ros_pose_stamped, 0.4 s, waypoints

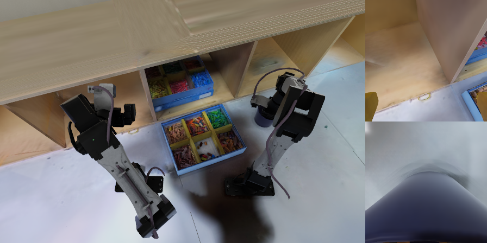R 335 -347 45, 2 8 -100, 91 -42 -2, 23. L 192 279 319, 84 2 -55, 2 -100 -2, 94. Camera -177 30 872, 49 3 -87, 3 -100 -2
right_pose: {position: {x: 0.3346, y: -0.3472, z: 0.0449}, orientation: {x: -0.841, y: -0.539, z: -0.030, w: 0.029}}
right_gripper: {position: 0.0232}
left_pose: {position: {x: 0.1923, y: 0.2791, z: 0.3193}, orientation: {x: -0.880, y: -0.002, z: -0.475, w: 0.013}}
left_gripper: {position: 0.0938}

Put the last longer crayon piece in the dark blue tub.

right_pose: {position: {x: 0.3441, y: -0.3611, z: 0.1339}, orientation: {x: -0.843, y: -0.535, z: -0.056, w: 0.000}}
right_gripper: {position: 0.0234}
left_pose: {position: {x: 0.1923, y: 0.2791, z: 0.3193}, orientation: {x: -0.880, y: -0.001, z: -0.475, w: 0.013}}
left_gripper: {position: 0.0940}
